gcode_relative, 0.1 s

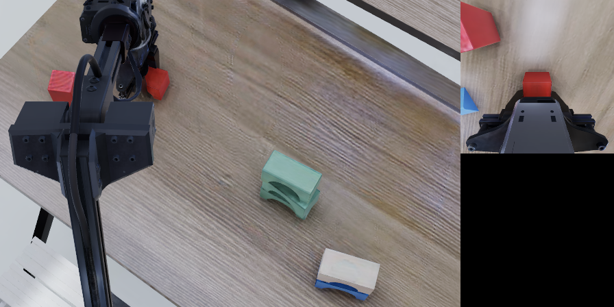R 321 215 22, 1 -2 -100, 97 23 0, 29. Camera 1 -132 848, 33 22 -92, 55 -83 0

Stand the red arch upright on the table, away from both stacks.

G91 G1 X-0.3 Y0.9 Z-0.1 A0.4 B0.1 C-0.4 S55.8
